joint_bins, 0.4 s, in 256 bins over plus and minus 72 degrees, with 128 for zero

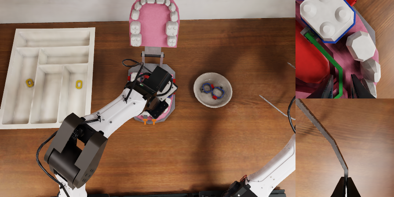R joints -45 142 146 -91 0 -53, 343 -592 139, 4 -4 -100, 13 -99 4, 3. L joints -39 111 77 -37 2 9, 333 -18 64, 20 -22 -95, -73 -68 0, 21. Camera 32 30 906, 36 -2 -93, -3 -100 1

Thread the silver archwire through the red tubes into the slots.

128 126 124 130 128 128 0 119 112 130 109 115 98 168
